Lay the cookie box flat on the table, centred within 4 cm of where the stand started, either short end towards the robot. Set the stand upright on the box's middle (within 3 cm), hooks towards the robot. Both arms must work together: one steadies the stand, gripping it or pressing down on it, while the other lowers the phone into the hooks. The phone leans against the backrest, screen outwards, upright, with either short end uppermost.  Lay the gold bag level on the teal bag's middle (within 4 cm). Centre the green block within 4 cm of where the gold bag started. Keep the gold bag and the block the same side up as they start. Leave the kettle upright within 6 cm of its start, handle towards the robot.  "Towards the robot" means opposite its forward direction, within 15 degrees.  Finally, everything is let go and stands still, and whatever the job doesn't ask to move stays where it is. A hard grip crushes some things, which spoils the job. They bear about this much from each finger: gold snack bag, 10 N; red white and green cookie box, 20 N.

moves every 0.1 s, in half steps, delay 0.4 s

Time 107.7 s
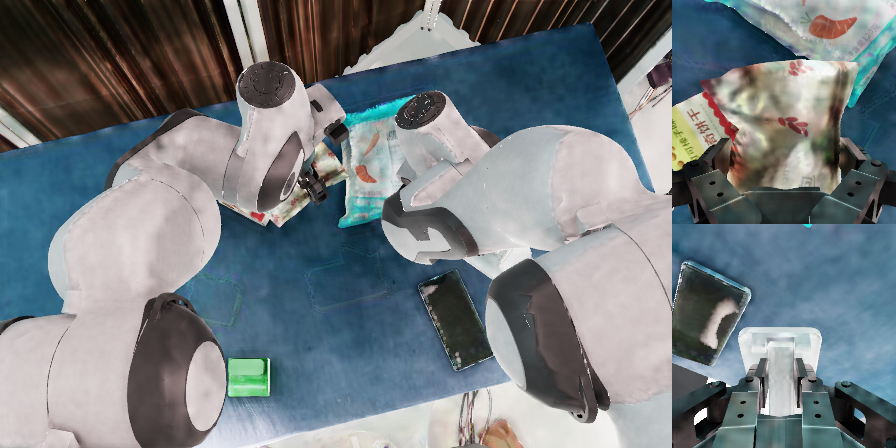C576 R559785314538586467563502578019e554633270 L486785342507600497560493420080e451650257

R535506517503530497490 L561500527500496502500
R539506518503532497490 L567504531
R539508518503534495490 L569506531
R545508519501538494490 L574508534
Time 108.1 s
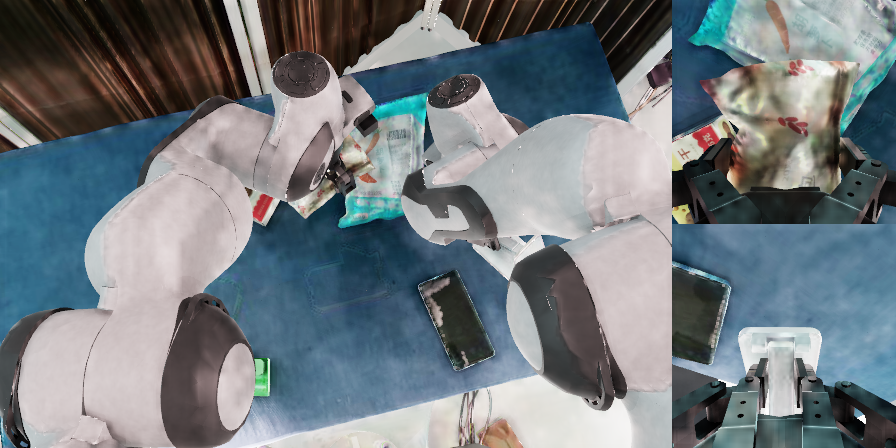C576 R565784315534586462571503570019e558633271 L495785345507600497559493420080e455653258

R535512517501530494490 L557508530
R541514518501534496490 L552518531
R543516519501536496490 L542526529
R545516519501536494490 L535528527500494500500
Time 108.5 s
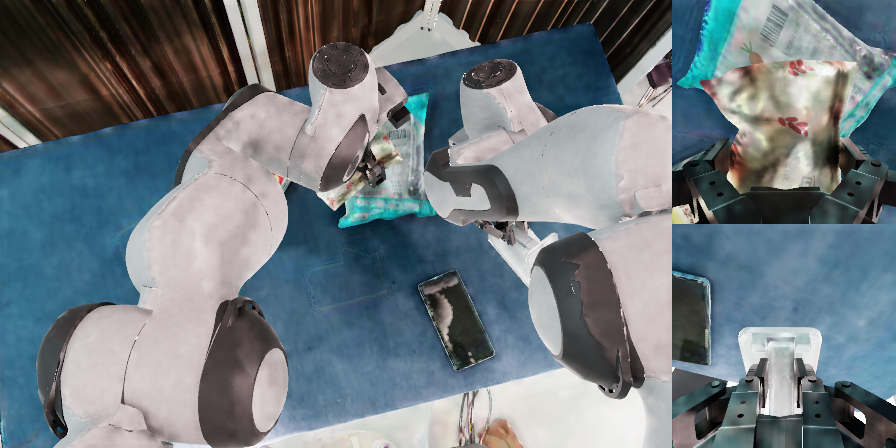C576 R572783317527586458581502558019e563633273 L508785349507600497559494420080e463659259

R537518519501528494490 L523524522
R533518518501526494490 L512522517
R525518516501524494490 L503516513
R521516515501524494490 L499512512
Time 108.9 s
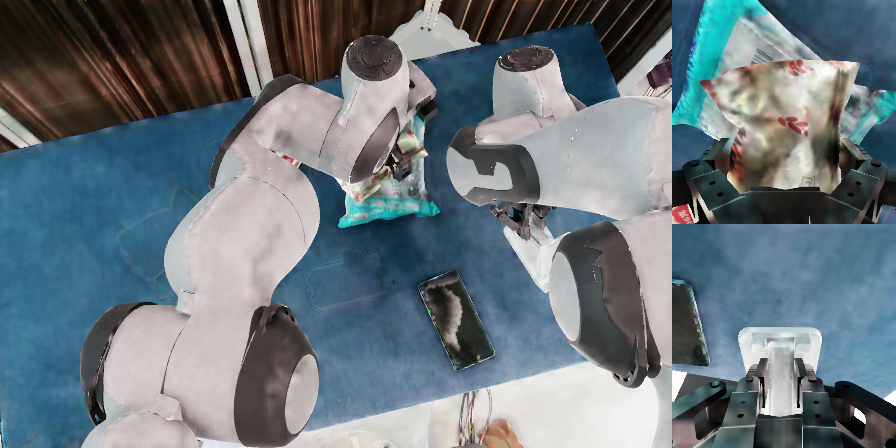C576 R578782318522586454588503547019e567633273 L517786351507600497559494419080e468666259

R521516515501522494490 L497508512
R521516513501522496490 L498506510
R521516513501520496490 L498506508
R521516513499520496490 L498508508
